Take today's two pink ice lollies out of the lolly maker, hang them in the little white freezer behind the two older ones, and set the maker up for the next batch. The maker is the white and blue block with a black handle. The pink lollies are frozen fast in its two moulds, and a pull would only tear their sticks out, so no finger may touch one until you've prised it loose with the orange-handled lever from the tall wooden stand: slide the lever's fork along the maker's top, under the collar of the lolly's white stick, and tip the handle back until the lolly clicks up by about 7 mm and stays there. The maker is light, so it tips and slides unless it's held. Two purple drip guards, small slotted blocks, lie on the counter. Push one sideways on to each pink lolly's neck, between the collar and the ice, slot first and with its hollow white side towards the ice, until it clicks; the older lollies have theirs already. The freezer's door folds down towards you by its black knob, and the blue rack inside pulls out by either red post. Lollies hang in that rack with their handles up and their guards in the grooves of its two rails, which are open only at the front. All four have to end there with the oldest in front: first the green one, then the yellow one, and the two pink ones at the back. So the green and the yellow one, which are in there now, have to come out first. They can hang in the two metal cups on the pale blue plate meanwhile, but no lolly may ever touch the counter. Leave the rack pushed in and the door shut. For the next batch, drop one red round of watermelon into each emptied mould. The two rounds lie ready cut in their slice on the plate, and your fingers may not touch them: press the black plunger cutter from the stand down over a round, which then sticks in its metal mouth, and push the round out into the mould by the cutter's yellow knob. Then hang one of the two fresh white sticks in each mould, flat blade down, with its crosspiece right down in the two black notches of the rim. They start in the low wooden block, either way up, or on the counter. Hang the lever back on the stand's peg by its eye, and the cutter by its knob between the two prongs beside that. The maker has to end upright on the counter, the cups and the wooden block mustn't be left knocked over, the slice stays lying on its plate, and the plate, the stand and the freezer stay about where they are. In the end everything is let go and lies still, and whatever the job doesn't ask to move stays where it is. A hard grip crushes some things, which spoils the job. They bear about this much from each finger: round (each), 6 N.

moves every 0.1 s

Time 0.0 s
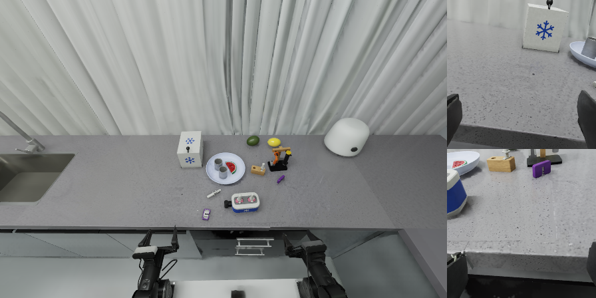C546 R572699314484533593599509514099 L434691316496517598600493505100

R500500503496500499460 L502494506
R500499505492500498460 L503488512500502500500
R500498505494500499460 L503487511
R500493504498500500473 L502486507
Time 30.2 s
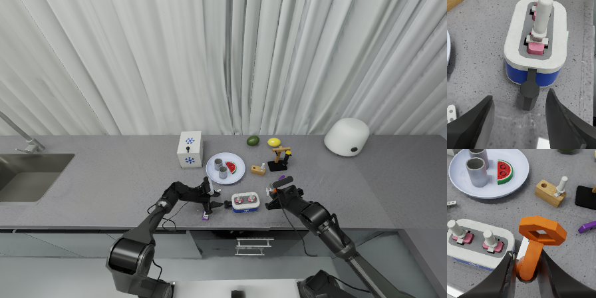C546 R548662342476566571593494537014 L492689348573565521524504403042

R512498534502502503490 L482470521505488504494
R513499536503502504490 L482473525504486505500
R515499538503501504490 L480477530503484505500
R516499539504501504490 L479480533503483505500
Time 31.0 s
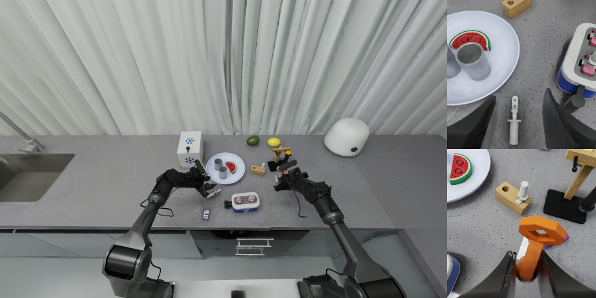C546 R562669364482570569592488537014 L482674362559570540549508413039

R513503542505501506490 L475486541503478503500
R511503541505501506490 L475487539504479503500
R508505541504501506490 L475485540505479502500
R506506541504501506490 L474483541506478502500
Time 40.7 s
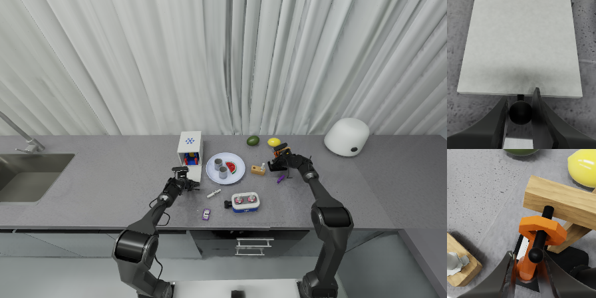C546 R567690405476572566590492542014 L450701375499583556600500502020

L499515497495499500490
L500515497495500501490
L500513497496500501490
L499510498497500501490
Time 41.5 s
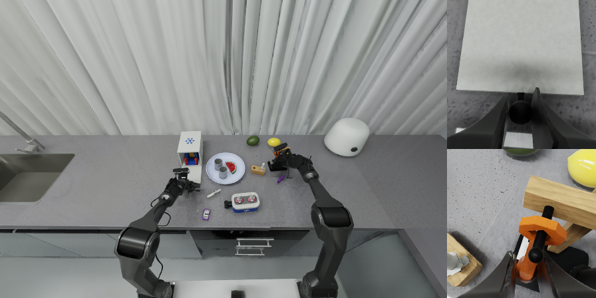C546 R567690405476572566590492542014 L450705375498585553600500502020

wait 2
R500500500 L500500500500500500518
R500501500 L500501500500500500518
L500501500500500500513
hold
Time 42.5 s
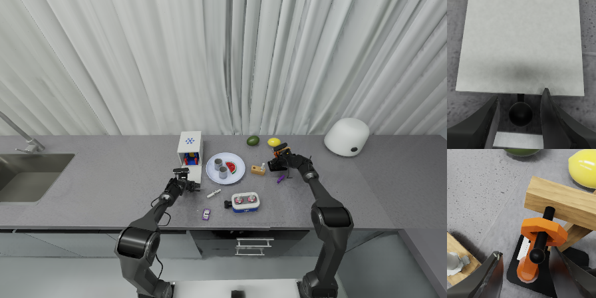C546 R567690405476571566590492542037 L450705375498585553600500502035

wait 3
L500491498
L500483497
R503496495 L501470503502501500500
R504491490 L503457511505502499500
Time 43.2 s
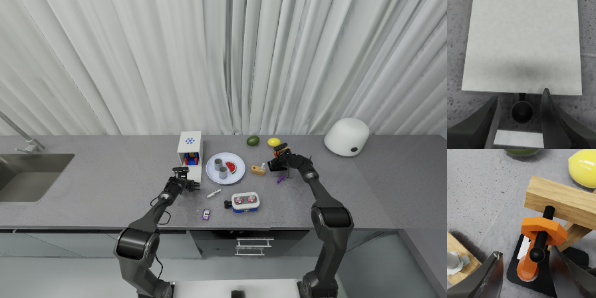C546 R567689404476571566590492542037 L450701376498585553600501502035

R504491490 L503463511505502498500
R506491484498498500500 L504467517507503498489
R508494478496496499500 L505469524509504498489
R509496475495495499500 L506468530511504498494
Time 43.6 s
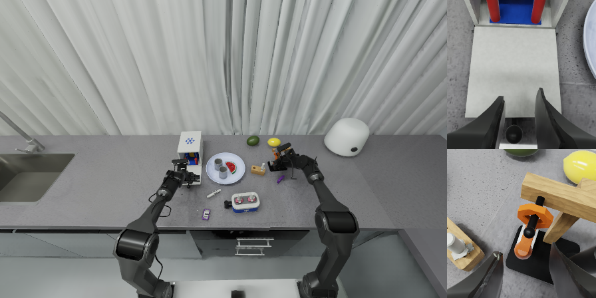C546 R570685400475572565590491544037 L451691382501581559600500498026

R510506472494492499530 L507474537511505498500
R511517469493489499530 L508480542511506498500
R511523471492489499517 L507483541511506498500
R509524472492489500500 L507490538509505499500
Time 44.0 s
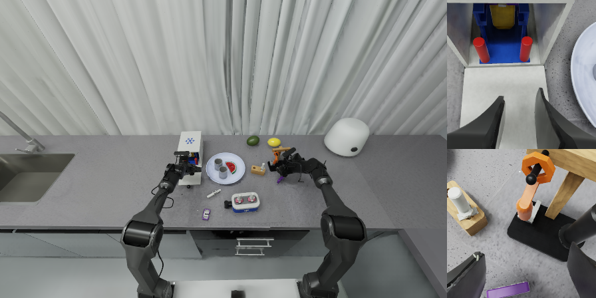C546 R574688392471575559585491552067 L453688393505576565600500492025

R507522475493489501500 L506494534508504499500
R505521476493490502500 L506496530507504499500
R502519479494491503500 L504495525506503499500
R499515484494493503500 L503490519506502498500
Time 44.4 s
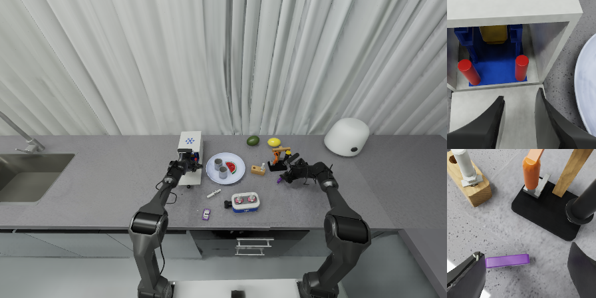C546 R578692386467577554580492559067 L455693401508575566599501488025

R497513486494494504500 L503488516506501498500
R497512486494495504500 L502486515507501498500
R497514486494495504500 L502486514507501498500
R496514486494495504500 L502487513507501498500
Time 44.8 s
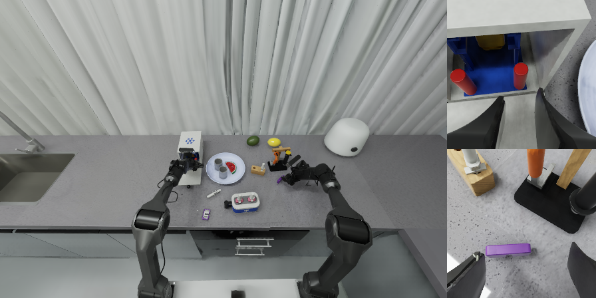C546 R580694384466578552578493562067 L455695405508574567599501486025

R495513486495495505500 L502486513506501498500
R495513486495495505500 L502485513506501498500
R495512487494495505500 L502484512506501498500
R493510489494496505500 L501483509506500498500
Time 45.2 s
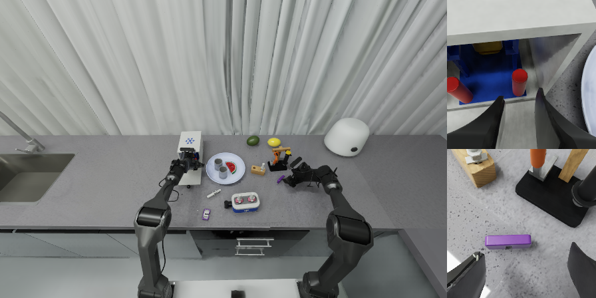C546 R581695383464578552577493564067 L456697407509574567599502485025

R492508490495497505500 L501481507506500498500
R492508491495497505500 L501479506506499498500
R492508492495497505500 L500479505506499497500
R492508492495498504500 L500479505506500497500
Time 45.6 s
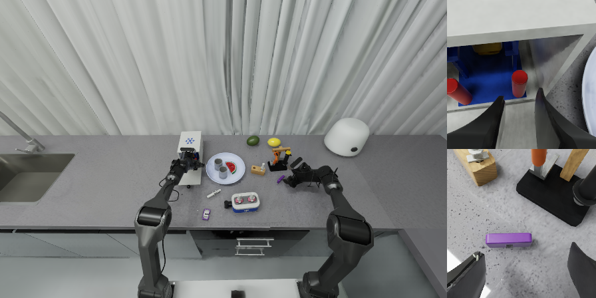C546 R581696382464578551576493564067 L456697407509574567599501485025

R491508492495498504500 L500479505506500498500
R493507493495498504500 L500481504505500498500
R494505495496498503500 L501484502504500499500
R496504498498499502500 L501489501503500499500
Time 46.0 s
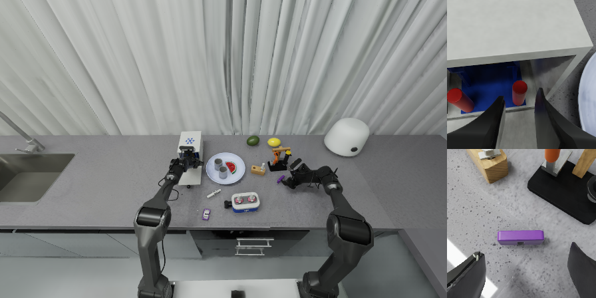C546 R579697380460578548575498566067 L456693409510571570599501485025

R499503500 L500493500
R500503501 L500497500
R500502500
hold
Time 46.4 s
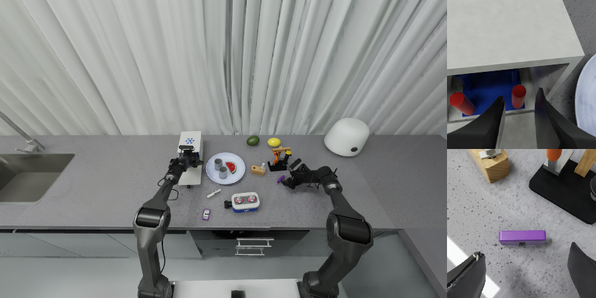C546 R579697380460578547575499566067 L456692409511570571599500485025

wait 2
R497507504 L500506503
R494512506 L500511505
R493513506499500500500 L500512505
R493512507 L500515507
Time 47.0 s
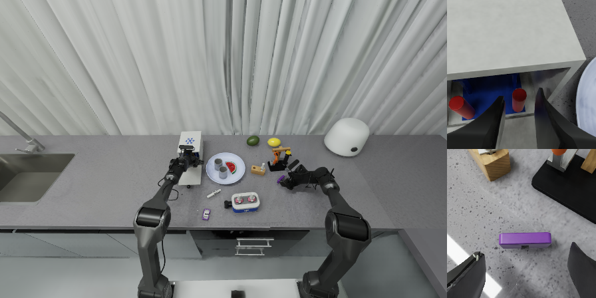C546 R577701381459579546575500566067 L456692410511569571599500485025

R494510507 L500517508
R494507507 L501516508
R495504506 L501512506
R496503505 L501510506
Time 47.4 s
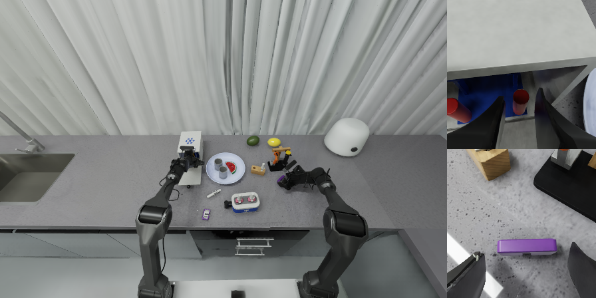C546 R576704382459579546575501566067 L456696411511570571599500485025

R496503505 L501509506
R496504506 L501510507
R495505506 L501511507
R497502505 L501509505
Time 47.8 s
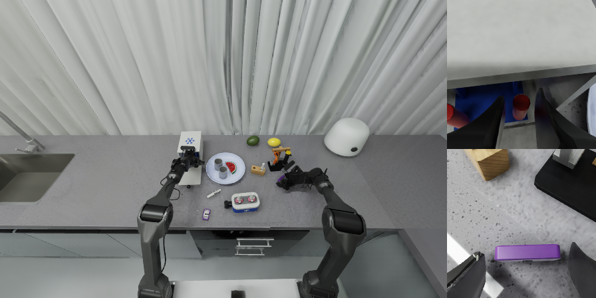C546 R575706384459579545576501565067 L456698413511570571599500485025

R498499503 L501507503
R499497502 L501505502
R499497502 L501504502
R499497502 L501504502
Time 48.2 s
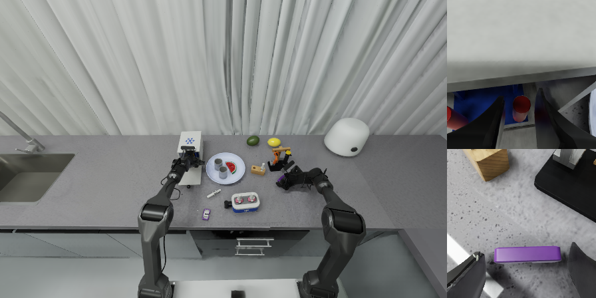C546 R575706384459579546576501565067 L456698414511570571599500485025

R499497502 L500504501
R499497502501499499460 L500503500500499500475
R499498501501499499460 L500501500500499500475
R500498501501499499460 L500501500500500500487
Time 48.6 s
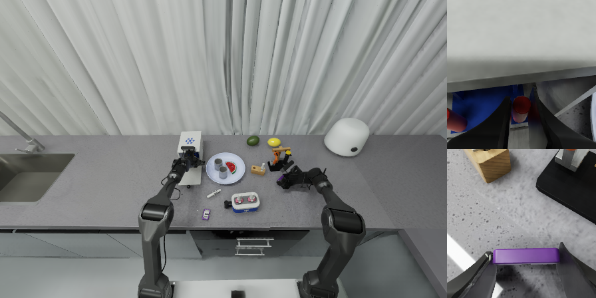C546 R574706384459579546575501566049 L456699414511570571599500485014

R501498501501500499460 L501501500500499500487
R501498501501500499460 L501500500500500500487
R501498501500500500460
hold
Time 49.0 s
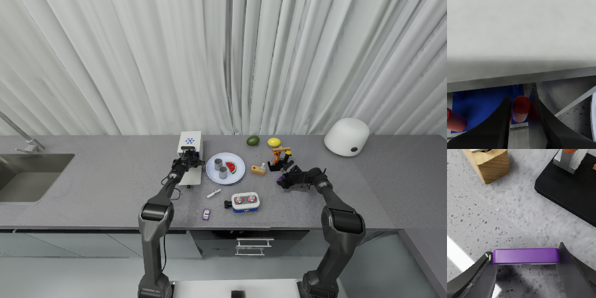C546 R574706385459579546575500566049 L456699414510570571599500485014

hold
hold
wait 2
R500491499 L500502491
R500481499 L500504483
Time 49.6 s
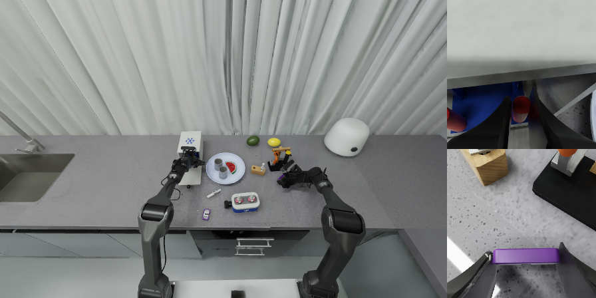C546 R574705385460579546575499566049 L456699413510570571599500485014

R497473487501497495490 L500506475
R495468475502494491490 L500507471
R494474476502493491490 L500506476
R492482470501491489490 L500508475
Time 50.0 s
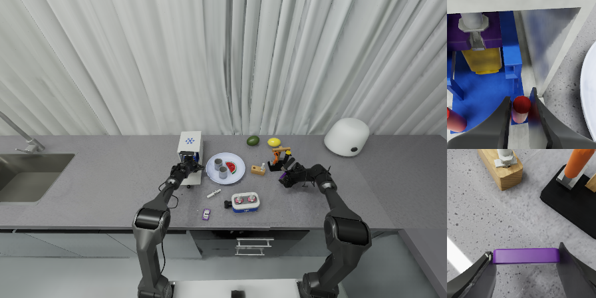C546 R574695381463580547571492570049 L456699406510569572599500485014

R492488464501490487490 L500509473
R493493469501492488490 L499509477
R492493470502490487490 L499510474
R491494470502488485490 L500512471
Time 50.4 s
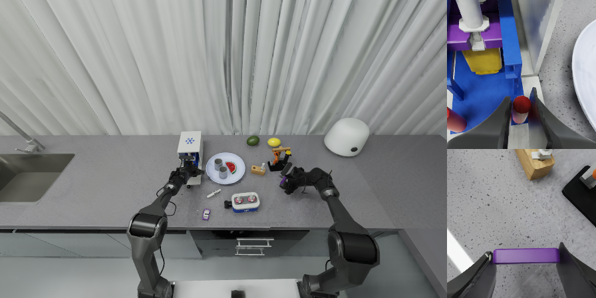C546 R571690369470584545560480577049 L457699398511568573599500486014

R489495470503486483490 L500512466497500501490
R488496472503484482490 L499512464497500501490
R487498475503483481490 L499511465496500501490
R487500477503483481490 L499510466496500501490
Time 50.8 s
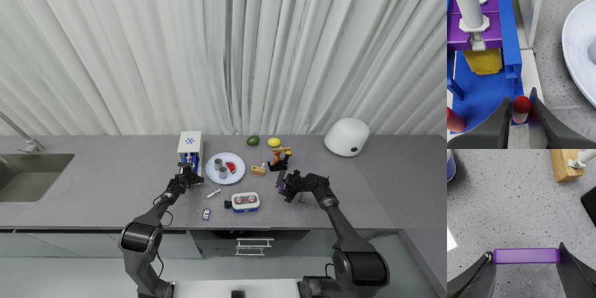C546 R566686360477587544541467585049 L457699388510568573599500486014

R488501480504483481490 L499510476496500501490
R489502482504483482490 L499510485496500501490
R489503485504482482490 L499510492497500501490
R489503486504482482490 L499510494497500501490
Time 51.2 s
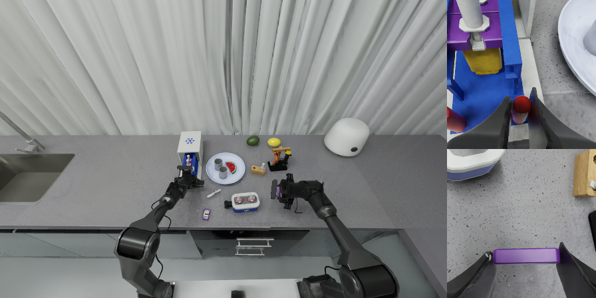C546 R560684353483588545517458589049 L457699384510568573599500486014

R488503487505481481490 L499509495497500501490
R489504488505481481490 L499509496497500501490
R489504490506481481490 L499508497497500501490
R489504491506481482490 L499508497497500501490
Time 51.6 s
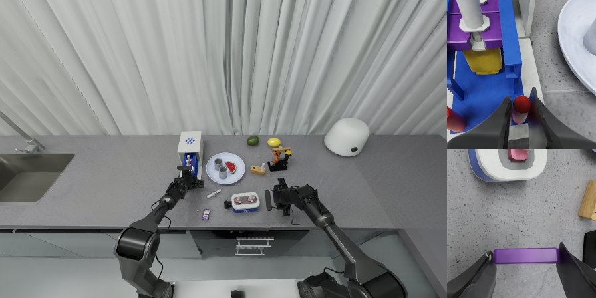C546 R555683347488588547491452587049 L457699384510568573599500486014

R488504492507480482490 L499507497
R488504493507480481490 L499507497
R488504494508480481490 L499507497
R488504495508480481490 L499507497
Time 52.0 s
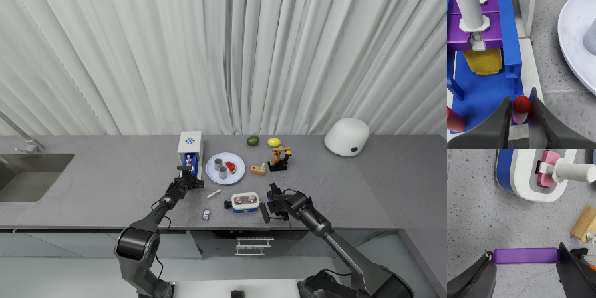C546 R549682342491586551466449579049 L457699384510568573599500486014

R488504496509480481490 L499506497
R487504497509480481490 L499506498
R487504497510480481490 L499506498
R486504498510480481490 L499505498
